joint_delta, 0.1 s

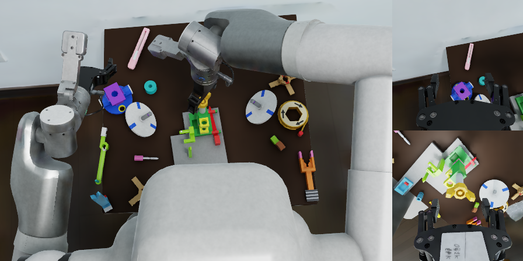R joints 103 6 -128 -81 130 56 -16, 402 -5 240, 0 1 -100, 81 -58 0, 65. L joints 7 21 3 -125 -28 61 10, 463 238 305, 80 -8 -59, -12 -99 -2, 70. Camera 10 23 1291, 28 -1 -96, -3 -100 0

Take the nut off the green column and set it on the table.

R500497499502504498496501
